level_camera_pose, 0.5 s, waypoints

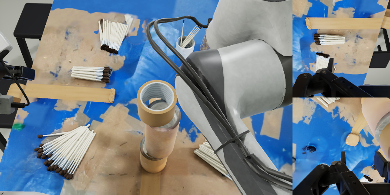R 132 534 351, -3 98 21, -97 2 -25, 47. L -359 603 428, 2 89 46, -100 -1 6, 88. Camera 993, 0 86 51, 100 0 0
R533633338497598521403502475047 L410651357502589546400499506088

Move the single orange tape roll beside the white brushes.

R519631337496599512404500470042
